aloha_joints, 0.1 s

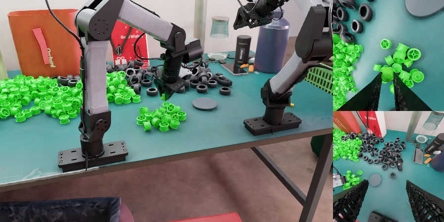R joints -11 52 73 -69 -22 -17, 228 -287 311, 68 26 -69, 28 -96 -8, 80. L joints -70 96 67 -55 -23 -12, 170 34 98, 40 4 -92, -77 -53 -36, 25. Camera -727 307 547, 84 -26 -48, -30 -96 0
[-1.229, 1.680, 1.174, -0.956, -0.404, -0.208, 0.27, -0.191, 0.905, 1.272, -1.208, -0.386, -0.295, 0.85]

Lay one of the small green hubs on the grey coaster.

[-1.192, 1.340, 1.006, -0.712, -0.150, -0.549, 0.20, -0.108, 0.647, 0.997, -0.955, -0.724, -0.350, 0.78]
